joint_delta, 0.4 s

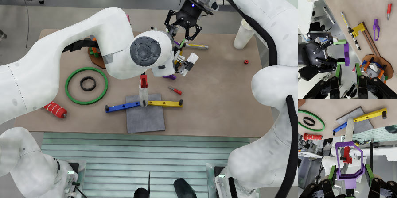R joints -3 18 24 -83 34 75 49, 461 -94 298, -58 45 -68, -47 -86 -17, 59. L joints -51 -13 -5 -119 38 138 49, 407 -67 352, 66 -22 -71, -57 46 -68, 34. Camera -150 0 1036, 44 0 -90, 2 -100 1

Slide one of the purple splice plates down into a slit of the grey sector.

R500500500500500500500460 L507518502502513518490501
